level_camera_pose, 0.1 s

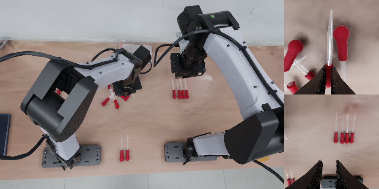R 181 555 267, 0 100 -2, 100 0 4, 23. L -3 704 252, 0 100 0, 96 0 29, 9. Camera 717, 8 94 32, 100 -9 0
R545639317500600498600500504023 L499676313500600500596500529009

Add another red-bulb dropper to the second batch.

L496666313501600500596500528003
